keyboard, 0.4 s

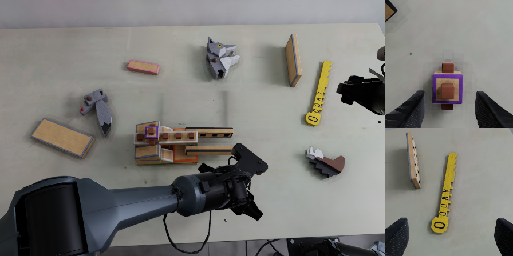R 381 486 328, 16 72 67, 97 1 -24, 80. L 106 662 154, 17 97 19, 74 0 -67, 50. Camera 717, 2 90 44, 100 -2 0

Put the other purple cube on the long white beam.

R> d2 r1 w1 z2 L> d2 f13 w1
